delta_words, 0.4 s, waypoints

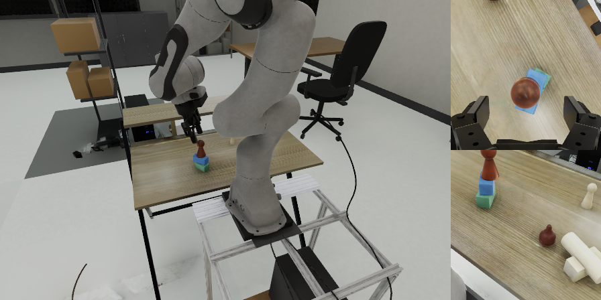R -111 509 844, 27 96 -5, -18 0 -98, 66. Camera 663, 0 57 82, 100 0 0

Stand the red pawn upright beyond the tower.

R right 10 down 35 near 1 tipaway 0
